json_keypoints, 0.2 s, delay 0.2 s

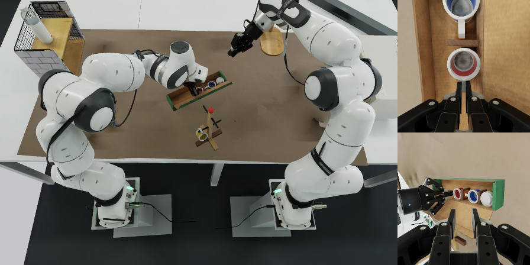R 593 -126 191, -31 64 -71, 30 -64 -71, 26. L 468 56 47, 6 -11 -99, -88 -47 0, 7. Camera -203 21 1079, 40 0 -92, 1 -100 0
{"right": {"points": [630.1, -202.1, 275.8, 586.3, -111.1, 207.0, 600.0, -140.4, 174.7]}, "left": {"points": [460.3, 70.2, 166.5, 455.7, 50.0, 47.5, 479.8, 63.0, 47.5]}}

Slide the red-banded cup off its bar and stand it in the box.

{"right": {"points": [630.1, -202.2, 275.8, 586.2, -111.2, 207.1, 599.9, -140.6, 174.7]}, "left": {"points": [461.7, 69.9, 164.0, 450.2, 46.3, 44.9, 487.6, 66.4, 44.9]}}
